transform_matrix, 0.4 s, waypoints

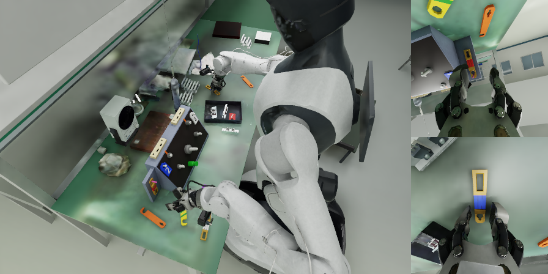R 471 -456 12, 22 -8 -97, -35 -94 -1, 42. L 309 362 149, 79 13 -60, 2 97 24, 45. Camera 48 628 995, 26 -56 -79, -91 -41 0
right matrix: 0.911 -0.346 0.225 0.471 -0.338 -0.938 -0.075 -0.456 0.237 -0.008 -0.972 0.012; gripper: 0.042
left matrix: -0.618 0.021 0.786 0.309 0.203 0.970 0.133 0.362 -0.760 0.241 -0.604 0.149; gripper: 0.045

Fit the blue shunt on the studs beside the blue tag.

right matrix: 0.912 -0.343 0.226 0.472 -0.335 -0.939 -0.071 -0.457 0.236 -0.011 -0.972 0.012; gripper: 0.041
left matrix: -0.618 0.021 0.786 0.309 0.202 0.970 0.134 0.362 -0.760 0.241 -0.604 0.148
